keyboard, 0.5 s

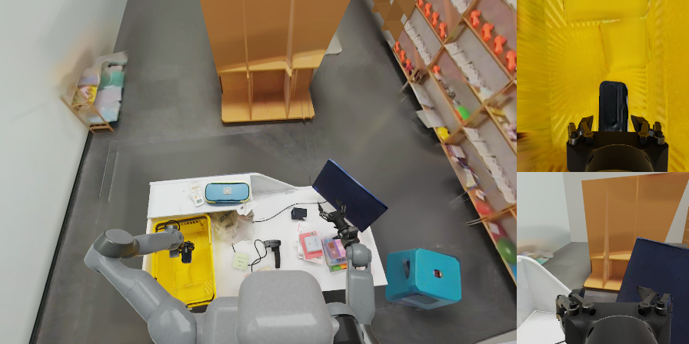R 319 1206 485, -28 29 92, 96 2 28, 89. L -415 1441 292, 0 100 0, -99 0 -16, 69. Camera 1488, -1 88 47, 100 2 0

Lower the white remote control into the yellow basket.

L> d3 r121 w20 i2 q1 j2
